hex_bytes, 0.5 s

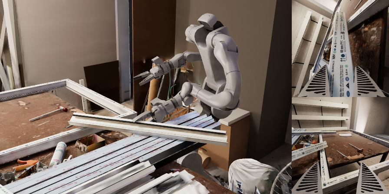R -55 635 2056, -88 36 -31, -34 -1 94, 119. L -52 764 1627, -85 37 -38, 18 88 44, 81. Camera 887, 0 34 94, 100 0 0

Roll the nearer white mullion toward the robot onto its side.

80080080080080080002F80A7F37FE7FD8027FC324
